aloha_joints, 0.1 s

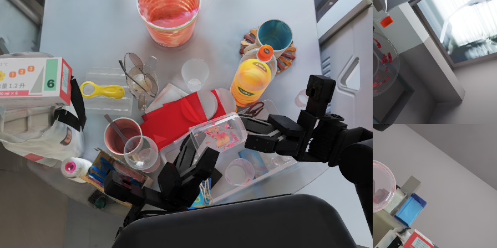R joints 21 -23 -5 -116 -60 50 67, 274 -95 300, 14 93 33, 62 18 -76, 78. L joints 22 29 -51 -114 59 -31 -23, 259 -29 304, 67 -62 41, -62 -17 76, 68. Camera 159 20 898, 23 -3 -97, -14 -99 0
[0.386, 0.498, -0.891, -1.996, 1.031, -0.540, -0.410, 0.63, 0.368, -0.398, -0.082, -2.033, -1.052, 0.871, 1.171, 0.74]

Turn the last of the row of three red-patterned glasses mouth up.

[0.375, 0.504, -0.890, -1.996, 1.012, -0.527, -0.396, 0.51, 0.385, -0.424, -0.109, -2.025, -1.049, 0.863, 1.194, 0.75]
